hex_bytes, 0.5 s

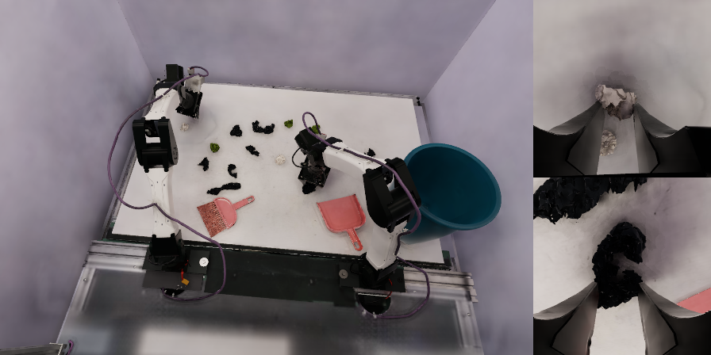R 170 926 456, 11 97 23, 92 -1 -39, 37. L -284 917 761, 17 84 51, 95 1 -32, 27. Camera 947, 1 89 46, 100 -1 0

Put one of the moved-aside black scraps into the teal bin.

87A89959A7ED8247FB96C8218007B98008008006F6
